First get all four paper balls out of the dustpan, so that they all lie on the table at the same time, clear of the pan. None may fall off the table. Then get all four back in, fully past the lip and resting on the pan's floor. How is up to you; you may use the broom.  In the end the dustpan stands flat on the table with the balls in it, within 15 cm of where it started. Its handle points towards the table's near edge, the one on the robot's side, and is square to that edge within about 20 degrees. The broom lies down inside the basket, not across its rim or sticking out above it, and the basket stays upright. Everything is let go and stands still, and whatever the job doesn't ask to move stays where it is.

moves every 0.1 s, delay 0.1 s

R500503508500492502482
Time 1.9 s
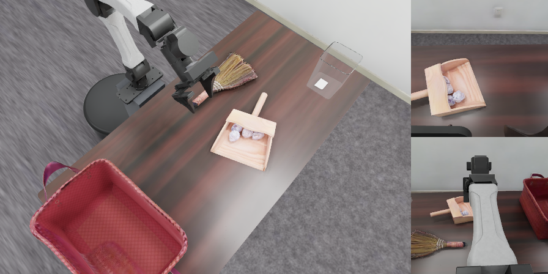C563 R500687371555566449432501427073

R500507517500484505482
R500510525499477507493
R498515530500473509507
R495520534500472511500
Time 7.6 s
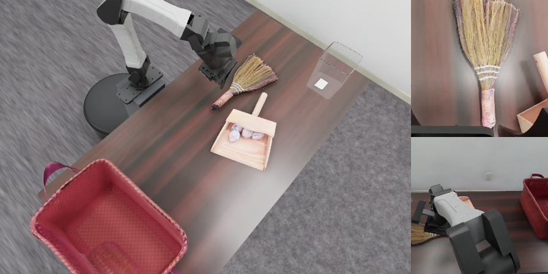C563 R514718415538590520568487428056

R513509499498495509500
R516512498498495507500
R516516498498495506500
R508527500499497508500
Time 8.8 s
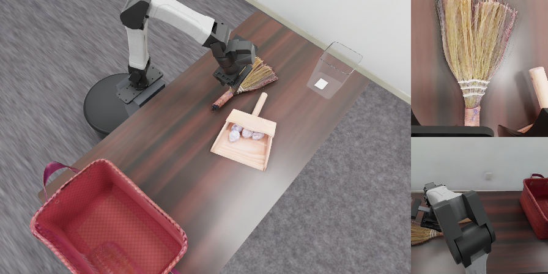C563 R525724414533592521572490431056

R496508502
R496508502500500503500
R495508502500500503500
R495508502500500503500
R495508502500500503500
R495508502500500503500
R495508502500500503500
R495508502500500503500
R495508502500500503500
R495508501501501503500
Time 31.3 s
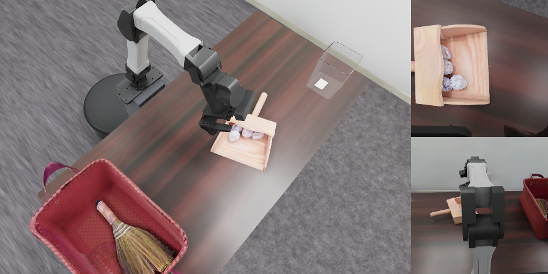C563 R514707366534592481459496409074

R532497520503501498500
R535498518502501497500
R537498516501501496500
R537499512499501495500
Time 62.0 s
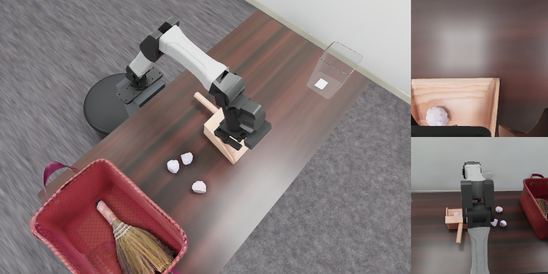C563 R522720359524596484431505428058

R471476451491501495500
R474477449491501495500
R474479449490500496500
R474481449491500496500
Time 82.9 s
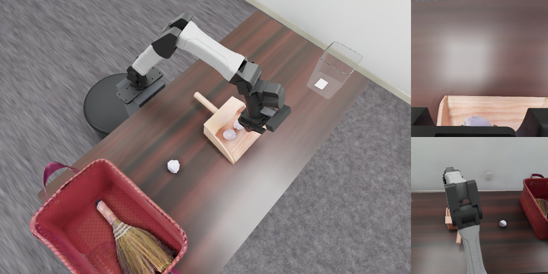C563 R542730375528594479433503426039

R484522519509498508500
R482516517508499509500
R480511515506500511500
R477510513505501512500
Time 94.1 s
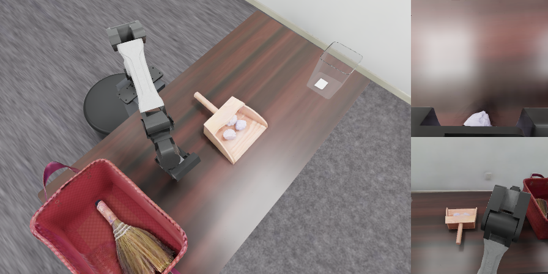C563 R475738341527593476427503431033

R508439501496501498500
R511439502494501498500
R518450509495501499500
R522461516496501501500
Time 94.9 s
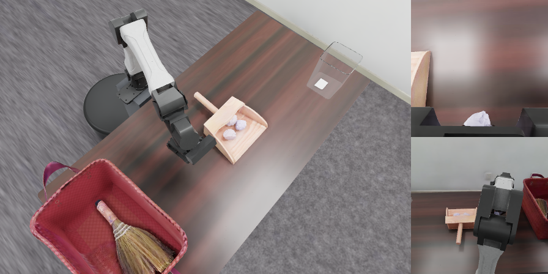C563 R489722348528593476429502429033

R529468517496502499500
R530470517496502499500
R531478516498502500500
R531486514499502501500
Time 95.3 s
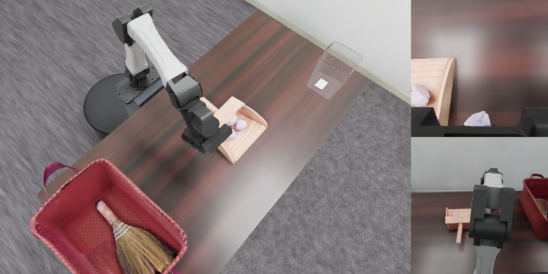C563 R498719353528593475430502428033

R532490512
R532495511500502503500
R532497511501502503500
R533495509500502502500
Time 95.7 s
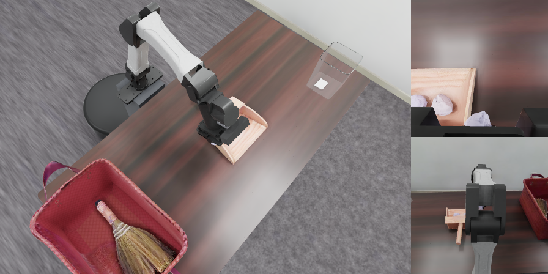C563 R510717358529592475431502427033

R535493507
R536493506498501501500
R538494502497501499500
R538496499496501497500
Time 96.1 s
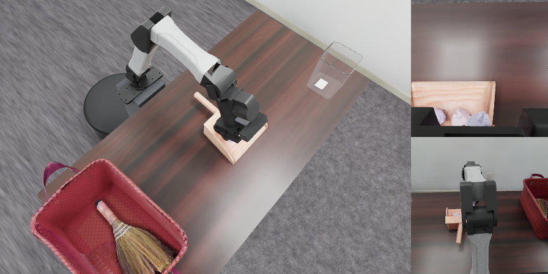C563 R525718360531592475433502426033

R532505497496501497500
R527513496496501497500
R517522498498501499500
R510528500499501501500
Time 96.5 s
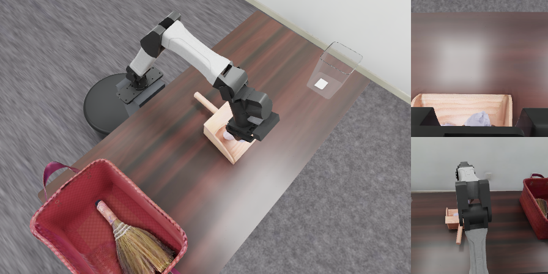C563 R534722361532591474433503426033

R498533507503501504500
R489537514506500507500
R483531520509499509500
R484523523510499508500
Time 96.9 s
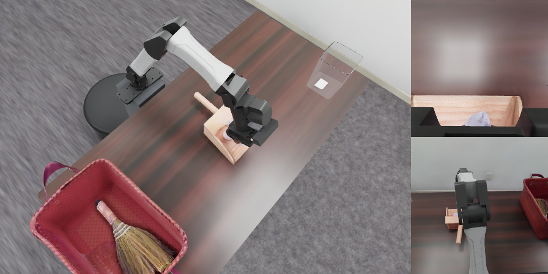C563 R531732364527594478433502426033

R486515522510499507500
R483510522509499508500
R480508520508500510500
R479508518507500511500
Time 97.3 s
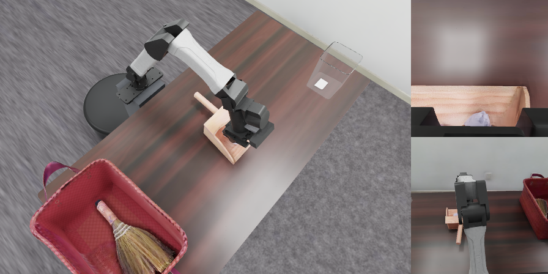C563 R528735367522596483433502426033

R481506514506500510500
R483506511504500509500
R489505508503500506500
R495503504501500504500
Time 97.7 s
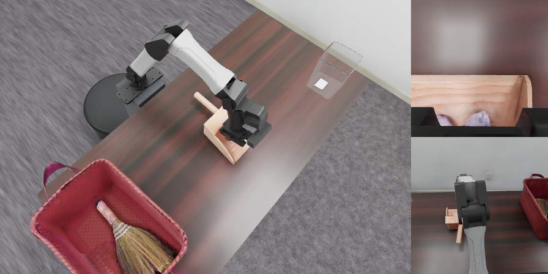C563 R525736369518597485433502426033

R498503502500500502500
R501503500499500501500
R501503500
R501503500
R501503500
R500503500
R500502500
hold
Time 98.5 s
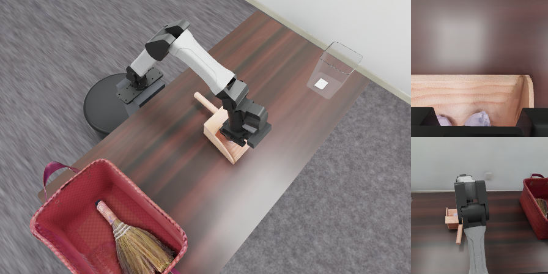C563 R525736369518597486433502426033

hold
R500499500499500501514
R500498500499500501513
R494496503501500503508
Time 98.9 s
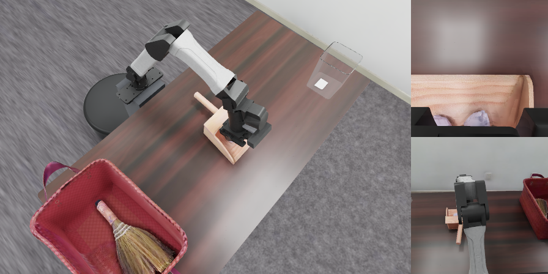C563 R525736369518597485433501426048

R488494507503500506500
R490480505501501504500
R494466502499501501500
R501452497496500497500
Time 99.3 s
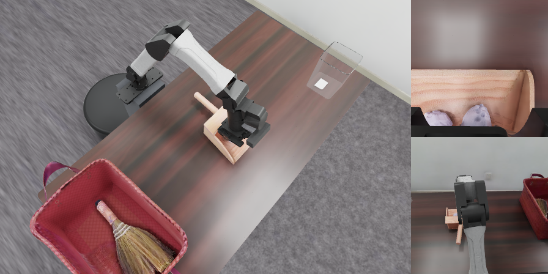C563 R523736371514598488432500426046

R507441494494500493500
R507433494493500491500
R506429495492501490500
R501431501492501490500
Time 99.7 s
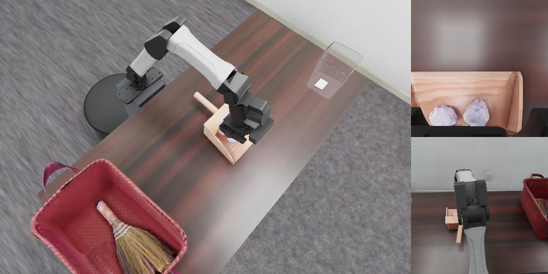C563 R526727369518597484432501426046

R497437506492501491500
R488449519493501493500
R482460527494501495500
R478466533495501495500
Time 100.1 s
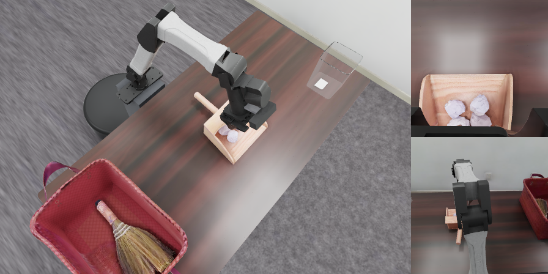C563 R526713371526594478432501426046

R481468531494501494500
R486467525494501492500
R488467520494501491500
R492471513495501492500
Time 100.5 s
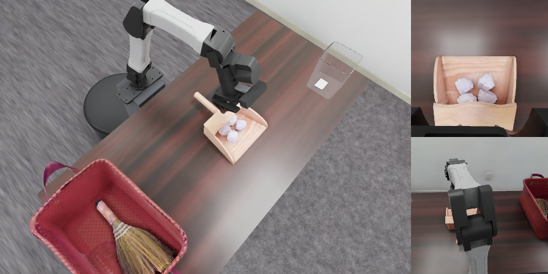C563 R520707382528593476433501426046

R494477509496501494500
R497488504497501497500
R497495502
R497498500499501500500
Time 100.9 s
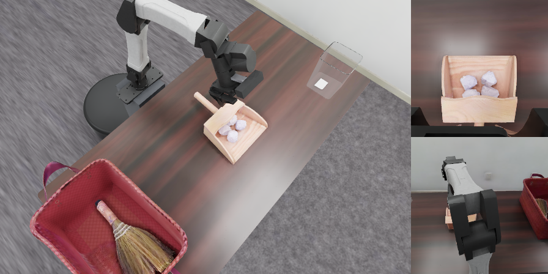C563 R519703385531591474433501426046

R498499499
R499500499499500500500
R499503499500500501500
R499503499
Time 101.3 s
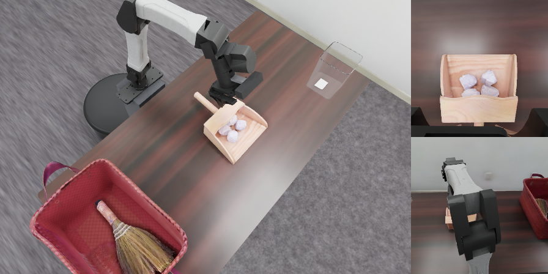C563 R519704385530592474433501426046

R499502499
hold
hold
hold
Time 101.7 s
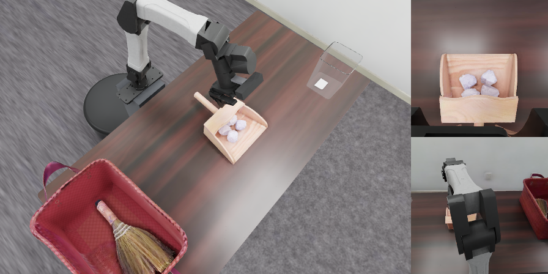C563 R519705385530592474433501426046

hold
hold
hold
hold
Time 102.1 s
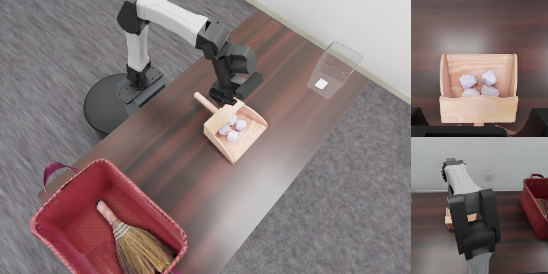C563 R519705385530592474433501426046

hold
hold
hold
hold
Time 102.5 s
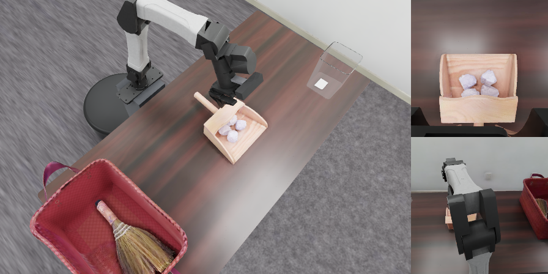C563 R519705385530592474433501426046

hold
hold
hold
hold
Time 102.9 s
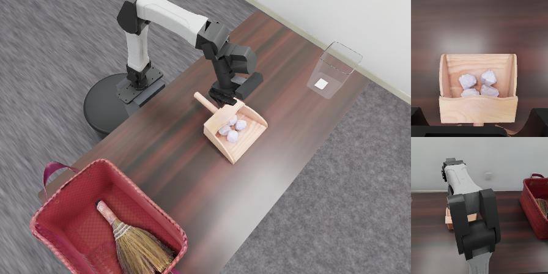C563 R519705385530592474433501426046

done
